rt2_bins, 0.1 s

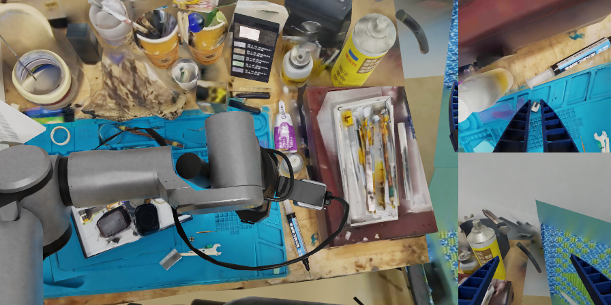R 439 -325 247, 94 25 -24, 26 -97 3, 102. L 281 -25 31, -1 -22 -98, -100 8 -1, 13. Camera 159 28 1027, 19 2 -98, 9 -100 0

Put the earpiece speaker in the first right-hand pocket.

0 128 128 128 128 128 128 0 129 128 125 128 127 127 232
